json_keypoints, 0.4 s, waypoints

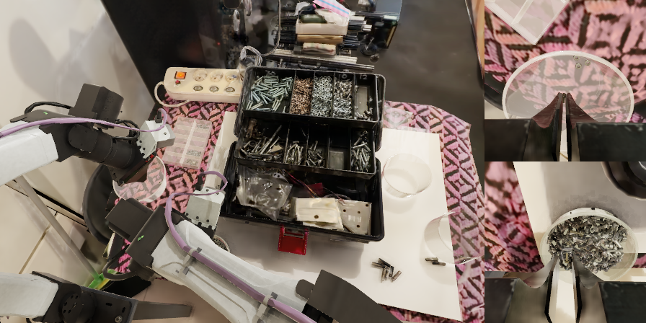R 140 94 44, 25 6 -97, -10 -99 -9, 15. L 292 266 61, 24 -25 -94, -75 -66 -1, 4. Camera 80 -86 646, 43 19 -88, 21 -97 -11
{"right": {"points": [110.6, 87.3, 160.0, 142.0, 111.8, 45.5, 138.6, 77.1, 42.5]}, "left": {"points": [263.7, 296.3, 173.8, 283.4, 258.1, 61.2, 301.4, 274.1, 61.5]}}

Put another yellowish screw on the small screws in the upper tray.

{"right": {"points": [110.0, 86.7, 155.6, 141.3, 110.9, 40.9, 137.8, 75.3, 38.0]}, "left": {"points": [262.2, 294.5, 155.0, 279.8, 258.6, 41.4, 294.7, 271.9, 41.3]}}
